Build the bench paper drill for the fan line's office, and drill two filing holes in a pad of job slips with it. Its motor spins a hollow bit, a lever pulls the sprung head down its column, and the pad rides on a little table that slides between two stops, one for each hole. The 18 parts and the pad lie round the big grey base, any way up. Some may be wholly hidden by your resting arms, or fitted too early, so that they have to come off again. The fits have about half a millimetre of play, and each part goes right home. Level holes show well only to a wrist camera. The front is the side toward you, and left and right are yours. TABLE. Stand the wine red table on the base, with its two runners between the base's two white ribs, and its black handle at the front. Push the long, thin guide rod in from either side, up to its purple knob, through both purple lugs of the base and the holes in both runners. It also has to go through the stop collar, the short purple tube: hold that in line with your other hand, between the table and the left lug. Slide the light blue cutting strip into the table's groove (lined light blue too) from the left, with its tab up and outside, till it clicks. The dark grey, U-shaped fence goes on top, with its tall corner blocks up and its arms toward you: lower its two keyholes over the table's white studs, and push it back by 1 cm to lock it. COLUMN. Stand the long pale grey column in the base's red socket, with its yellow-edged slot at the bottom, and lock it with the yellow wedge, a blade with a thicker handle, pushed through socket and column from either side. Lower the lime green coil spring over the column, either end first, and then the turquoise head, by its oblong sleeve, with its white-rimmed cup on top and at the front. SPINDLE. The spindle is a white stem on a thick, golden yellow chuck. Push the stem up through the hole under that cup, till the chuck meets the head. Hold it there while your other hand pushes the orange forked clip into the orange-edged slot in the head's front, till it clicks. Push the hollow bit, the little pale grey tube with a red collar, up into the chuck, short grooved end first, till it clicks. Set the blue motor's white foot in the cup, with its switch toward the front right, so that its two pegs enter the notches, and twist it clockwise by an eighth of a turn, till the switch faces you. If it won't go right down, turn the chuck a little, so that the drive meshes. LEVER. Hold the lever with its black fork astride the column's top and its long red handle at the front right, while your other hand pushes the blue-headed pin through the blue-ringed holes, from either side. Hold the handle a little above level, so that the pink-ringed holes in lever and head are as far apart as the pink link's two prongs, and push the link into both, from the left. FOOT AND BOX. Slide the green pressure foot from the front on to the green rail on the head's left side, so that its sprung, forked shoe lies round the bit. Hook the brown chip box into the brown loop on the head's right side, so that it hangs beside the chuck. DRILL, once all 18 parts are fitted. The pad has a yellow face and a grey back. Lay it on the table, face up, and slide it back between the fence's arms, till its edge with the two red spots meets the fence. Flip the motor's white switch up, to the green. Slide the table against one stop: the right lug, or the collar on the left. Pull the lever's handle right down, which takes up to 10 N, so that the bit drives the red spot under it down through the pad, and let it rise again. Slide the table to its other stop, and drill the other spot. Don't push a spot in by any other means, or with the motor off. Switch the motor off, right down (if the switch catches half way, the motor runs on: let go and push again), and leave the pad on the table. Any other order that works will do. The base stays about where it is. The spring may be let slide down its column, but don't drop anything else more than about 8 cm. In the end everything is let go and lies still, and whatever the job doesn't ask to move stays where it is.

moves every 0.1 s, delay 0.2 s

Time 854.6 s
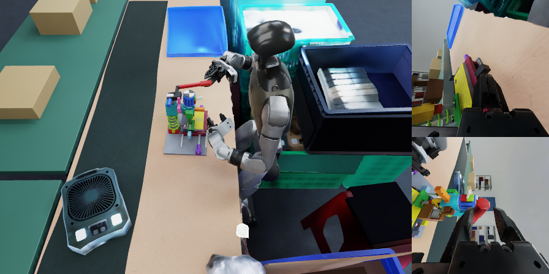C553 R497672447443499418500400501034e560692500 L505724440491549587553576462000e545702376

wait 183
R504500505 L500499494
R507500510 L500498489
R509499514 L499496486500499500500
R508498512 L497497485
R507497510 L497493488
